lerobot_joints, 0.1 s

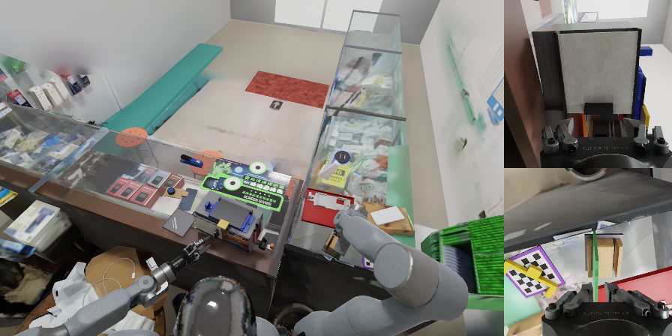R joints -74 -67 11 121 4 17 -25, 385 -459 162, 31 -24 -92, 62 78 0, 18. L joints 64 -12 15 -120 -144 2 22, 436 96 103, 65 -75 -9, 5 -7 100, 69. Camera -105 -49 1154, 67 -5 -74, -6 -100 1
{"right_j1.pos": -73.8, "right_j2.pos": -66.7, "right_j3.pos": 11.2, "right_j4.pos": 121.3, "right_j5.pos": 3.9, "right_j6.pos": 16.8, "right_j7.pos": -24.5, "right_grip.pos": 17, "left_j1.pos": 63.8, "left_j2.pos": -12.1, "left_j3.pos": 15.1, "left_j4.pos": -120.2, "left_j5.pos": -144.1, "left_j6.pos": 2.3, "left_j7.pos": 21.6, "left_grip.pos": 68}

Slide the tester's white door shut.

{"right_j1.pos": -73.8, "right_j2.pos": -66.7, "right_j3.pos": 11.2, "right_j4.pos": 121.3, "right_j5.pos": 3.9, "right_j6.pos": 16.8, "right_j7.pos": -24.5, "right_grip.pos": 18, "left_j1.pos": 63.5, "left_j2.pos": -12.5, "left_j3.pos": 15.0, "left_j4.pos": -119.7, "left_j5.pos": -144.2, "left_j6.pos": 2.7, "left_j7.pos": 21.4, "left_grip.pos": 69}
